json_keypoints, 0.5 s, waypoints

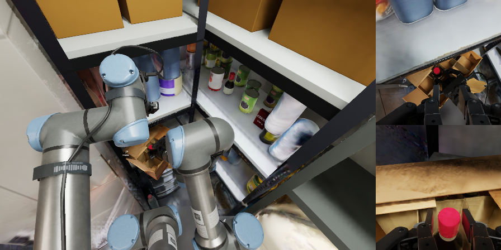R 454 207 142, 57 65 -50, 76 -66 0, 37. L 372 172 531, 44 6 -90, 13 -99 0, 26. Camera -70 18 998, 64 -4 -77, -2 -100 3
{"right": {"points": [385.6, 128.7, 201.7, 431.9, 226.1, 141.7, 475.3, 188.5, 141.6]}, "left": {"points": [319.7, 164.7, 638.4, 375.3, 149.1, 530.6, 369.1, 194.8, 530.7]}}

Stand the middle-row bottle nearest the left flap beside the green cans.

{"right": {"points": [390.3, 135.1, 196.2, 450.6, 220.4, 136.3, 466.0, 207.0, 136.3]}, "left": {"points": [319.7, 164.5, 638.4, 375.3, 148.9, 530.7, 369.0, 194.9, 530.8]}}
